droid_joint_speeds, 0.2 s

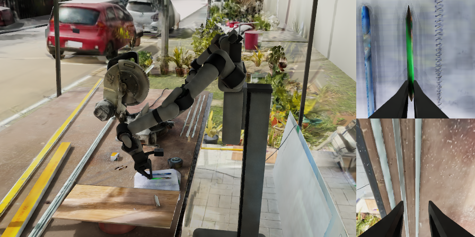R joints -70 78 -98 -64 -4 -19 -42, 271 -585 129, 0 -14 -99, 100 -1 1, 29. L joints -47 37 -47 -41 -89 -88 -21, 341 364 43, -41 -7 -91, -20 98 2, 6. Camera 12 1789 853, 13 -93 -34, -99 -14 0

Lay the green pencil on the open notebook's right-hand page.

[0.00, 0.00, 0.00, 0.00, 0.00, 0.00, 0.00, 0.67, 0.10, -0.04, 0.23, 0.00, -0.29, -0.06, 0.09, 1.00]
